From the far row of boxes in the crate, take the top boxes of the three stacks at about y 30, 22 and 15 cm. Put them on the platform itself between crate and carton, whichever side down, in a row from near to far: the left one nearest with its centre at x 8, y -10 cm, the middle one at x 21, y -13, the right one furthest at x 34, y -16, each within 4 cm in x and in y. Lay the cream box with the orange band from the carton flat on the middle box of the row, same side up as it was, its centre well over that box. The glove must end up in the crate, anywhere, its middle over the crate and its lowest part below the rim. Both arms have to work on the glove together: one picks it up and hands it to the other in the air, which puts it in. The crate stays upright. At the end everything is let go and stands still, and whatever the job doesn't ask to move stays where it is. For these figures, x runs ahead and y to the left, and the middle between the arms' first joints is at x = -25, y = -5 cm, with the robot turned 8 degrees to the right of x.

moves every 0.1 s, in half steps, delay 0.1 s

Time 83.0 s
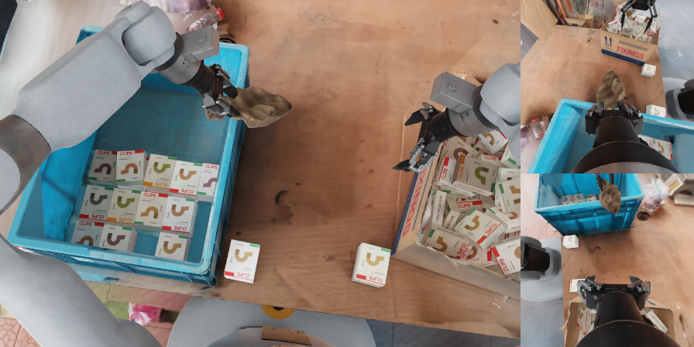C570 R570728349468594510530500595102e608618260 L487726371548588503506500400038e410636292

R526504499 L468502512500494500490
R527504498 L468502515500492500490
R529504496500502500500 L467500513498494501490
R529504496 L467500513498494501490
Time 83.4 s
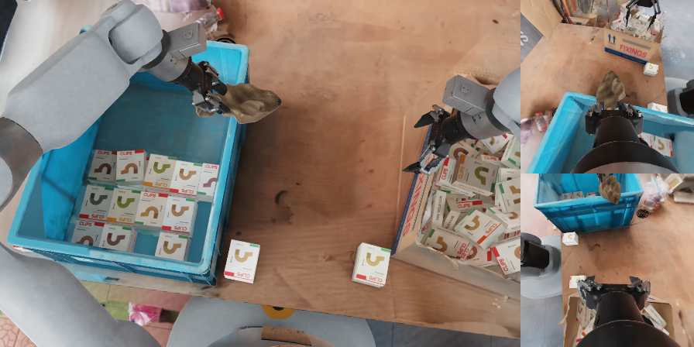C570 R575729348468594510530500595102e610619258 L482726373548588504509500400038e408637291

R527504498e519512491 L469500514500494500490
R527504498e520514493 L468502512500494500490
R524504497 L468502512501494502490
R524506497 L467502513501494502490
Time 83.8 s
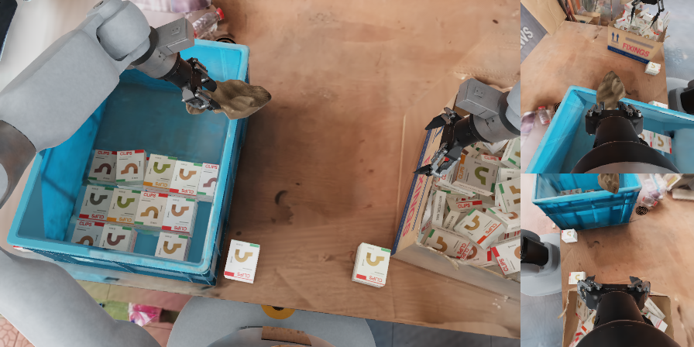C570 R581730347468594510530500595102e613621257 L476726375547588505512499401038e407638290

R527506498 L467500513500494500490
R527506498 L468500512
R526506496 L468502512500494500490
R527506495 L468502512500492500490
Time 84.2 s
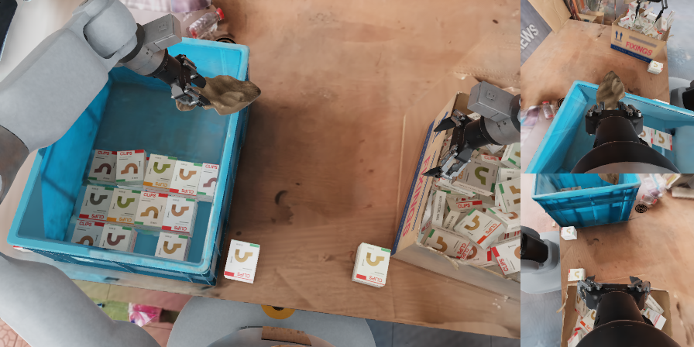C570 R586731347468594510530500595102e615622256 L471726377547588507515500401038e405638289

R529506496 L467504513501492502490
R530506498 L467502513501494502490
R527506498500502500500 L468500512
R526508496 L468502512500494500490
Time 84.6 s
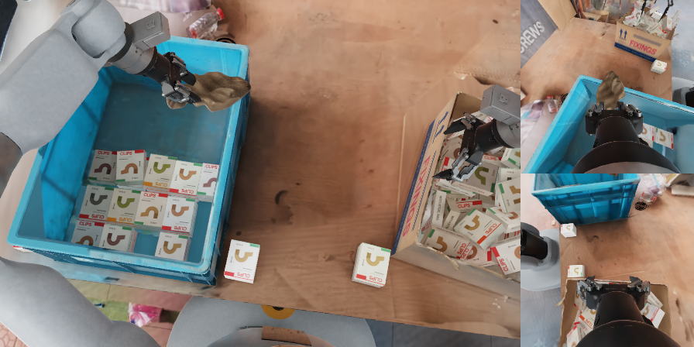C570 R591732346468594510531500595102e617624255 L465726379547588509519500402038e403639288

R526508496 L468506512500492500490
R529508496e519516494 L467508511498494501490
R529508496e519516494 L467506513498494501490
R523506499 L468506512e489514499
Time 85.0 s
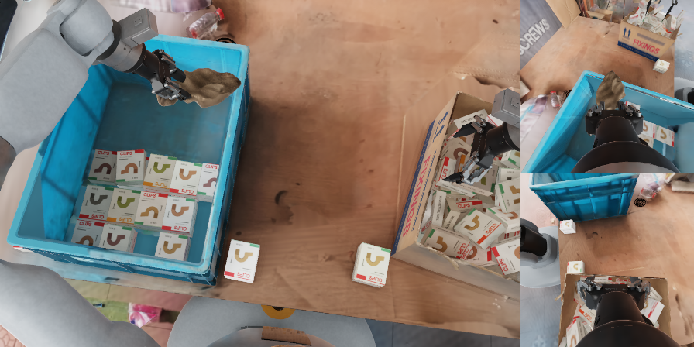C570 R597734345469594510531500595102e619625254 L460726382546588511523500403038e402640288

R524506500 L470510511500494500490e486516499
R527508498 L472512511500494500490
R527510498 L472512511500494500490
R527510498 L471514512
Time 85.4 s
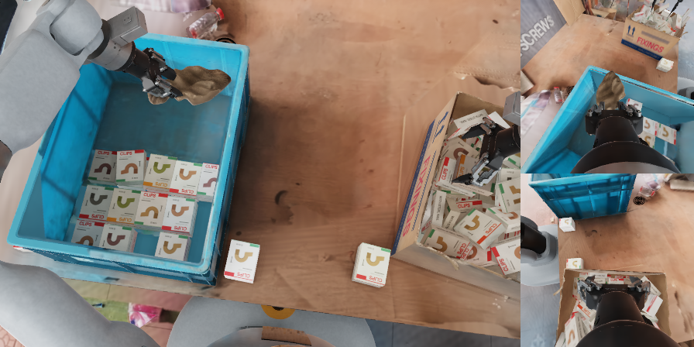C570 R602735345468594511531500595102e621627254 L455728384546588512526500403038e400642288

R527510498 L471514509500494500490
R527510498 L473518508
R528510499 L475524508498496501490
R528512499 L475526508498496501490
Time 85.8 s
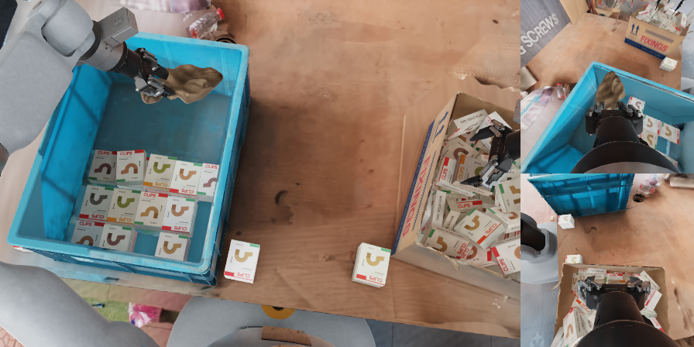C570 R607737345468594511531500595102e623629254 L450731385546588514529500404038e399644288

R528512499 L475526508500494500490
R524510497 L475524508
R526510499 L480526504
R527512500e514518498 L484528506
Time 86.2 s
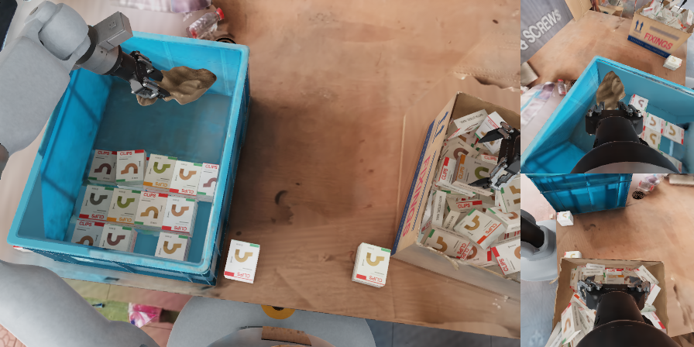C570 R612739345468594511531500595102e624631254 L447735387546588515531500405038e399646289

R528514499e516520497 L484532506498496501490
R523512501 L483534505
R523510501 L486530502
R523510501 L489530502
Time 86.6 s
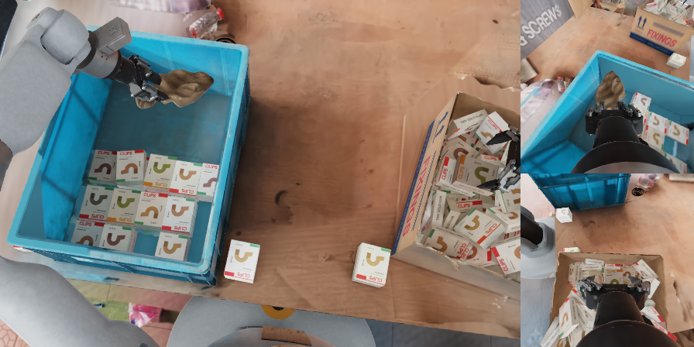C570 R617741344468594510531500595102e626634254 L445740388545588515532500405038e398649290

R524512500 L491532502
R524512500 L491534502
R524514500 L491532502
R524512500 L493530504e491520502
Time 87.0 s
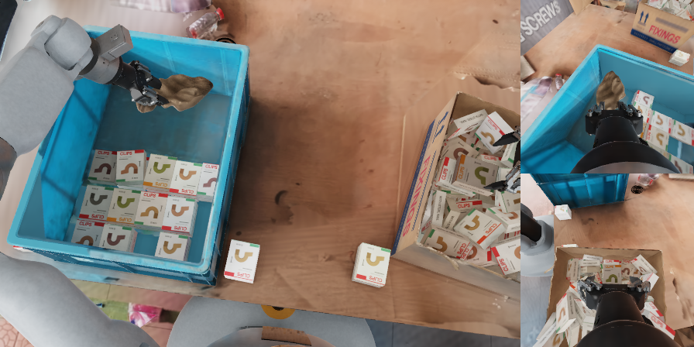C570 R622743345468594511531500595102e627636255 L444746388545588515532500405038e398651292

R514508501 L494530502e491520502
R506502500 L497530503
L498530501
L498530501
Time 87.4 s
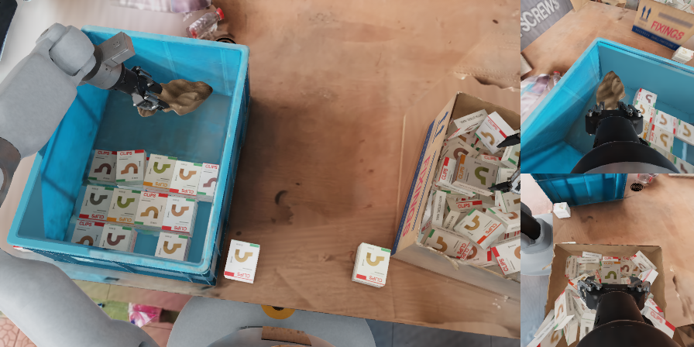C570 R624745345468594510531500595102e628637256 L443752389545588515532499405038e398655293

L498528501
L497530503
L497530503
L498530501
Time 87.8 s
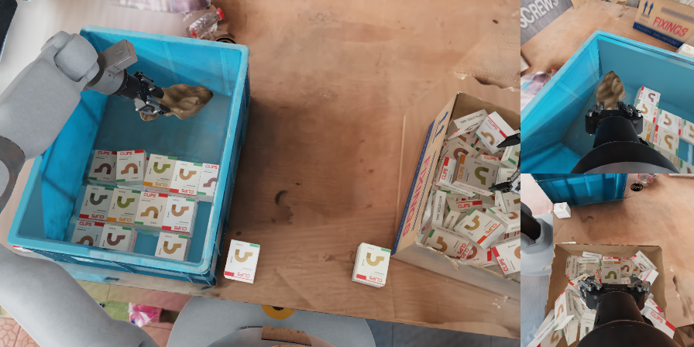C570 R624745345468594510531500595102e628637256 L443758389545588515532499405038e398657294

L500530503
L500528503
L500530503
L500530503
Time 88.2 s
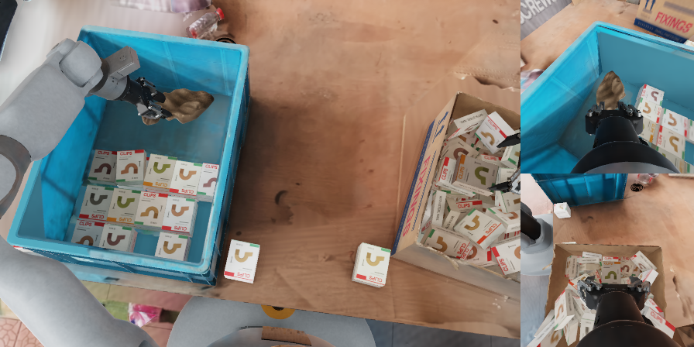C570 R624745345468594510531500595102e628637256 L443764389545588515532499405038e398660296

L498530501
L498530501
L500528503
L500530503
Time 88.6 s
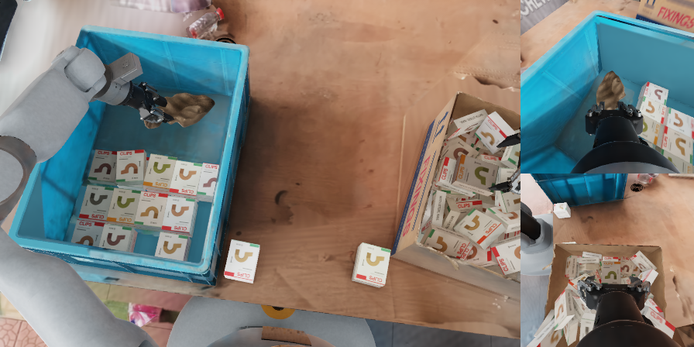C570 R624745345468594510531500595102e628637256 L443770389545588515532499405038e399663298

L498530504
L498530501
L498530501
L500528503
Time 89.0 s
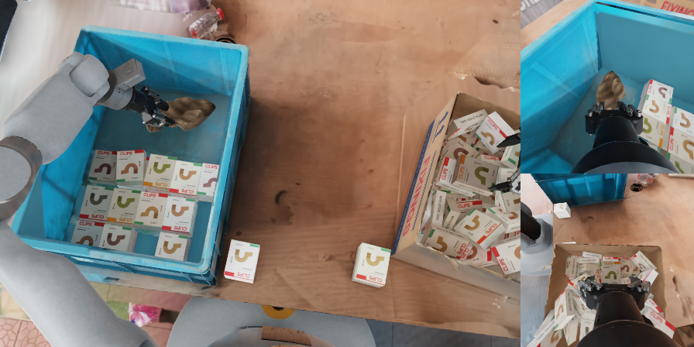C570 R624745345468594510531500595102e628637256 L442776389545588515532499405038e400665299

L500530503
L498528504e498520504
L498526501e497520503
L498522501
